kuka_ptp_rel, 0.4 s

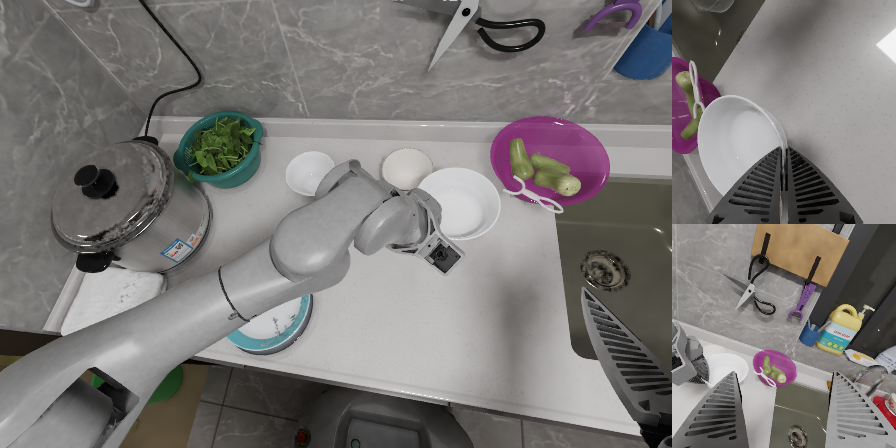R joints -70 13 -26 -168 -103 -61 69, 455 -242 369, 92 -8 -37, 6 -93 35, 118. L joints -5 22 69 -83 34 15 -64, 625 -55 97, 35 -29 -89, -69 57 -45, 5. Camera 357 1 694, 39 20 -90, 16 -98 -15

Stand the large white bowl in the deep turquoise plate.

L: PTP_REL {A1 1.21, A2 4.65, A3 -0.64, A4 -6.73, A5 -0.26, A6 2.03, A7 -1.39}
L: GRIP(0.0)
